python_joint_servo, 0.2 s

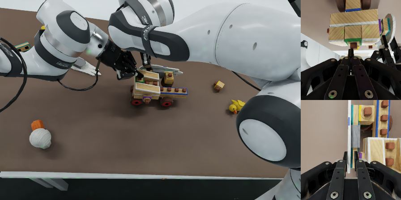R joints 46 25 -13 -90 -8 104 124, 538 -89 121, -3 -31 -95, -100 -5 5, 15. L joints -20 7 -18 -122 -69 132 -68, 452 -49 163, -10 -80 -59, 99 -12 -1, 0. Camera 8 11 714, 52 -15 -84, -2 -99 16
right.servo_j([0.795, 0.431, -0.223, -1.577, -0.146, 1.810, 2.166])
right.gripper.move(0.015)
left.servo_j([-0.355, 0.129, -0.306, -2.135, -1.213, 2.311, -1.187])
left.gripper.move(0.000)

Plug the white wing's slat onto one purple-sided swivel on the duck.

right.servo_j([0.793, 0.434, -0.224, -1.573, -0.151, 1.817, 2.164])
right.gripper.move(0.021)
left.servo_j([-0.355, 0.128, -0.306, -2.135, -1.213, 2.310, -1.187])
